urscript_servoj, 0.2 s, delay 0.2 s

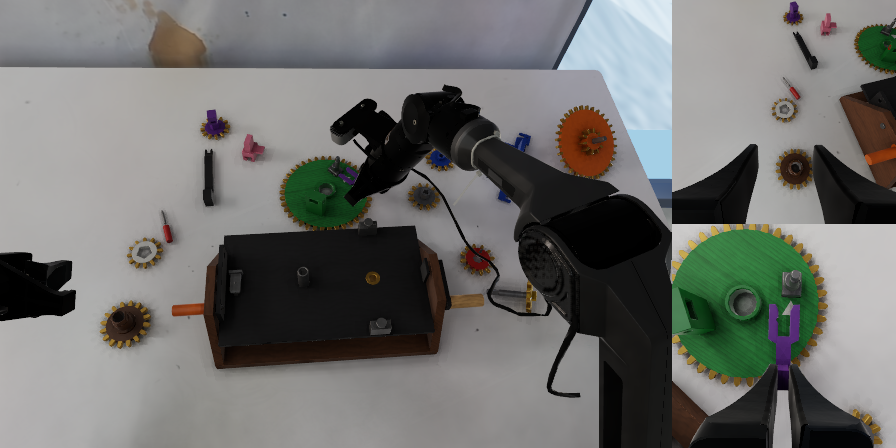R joints 25 129 -101 13 49 -31, 467 -72 53, 24 25 -94, 73 -69 0, 7. L joints 30 53 -36 -38 51 60, 243 312 200, 65 -15 -75, -22 -98 0, 41. Camera 2 4 683, 52 -3 -85, -2 -100 2
servoj([0.4317, 2.2565, -1.7663, 0.2204, 0.8553, -0.5443]) # right
rq_move(236) # right
servoj([0.5254, 0.9277, -0.6287, -0.6639, 0.8894, 1.0449]) # left
rq_move(150) # left

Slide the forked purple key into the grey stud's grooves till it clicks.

servoj([0.4341, 2.2749, -1.7510, 0.2241, 0.8052, -0.5460]) # right
rq_move(255) # right
rq_move(148) # left
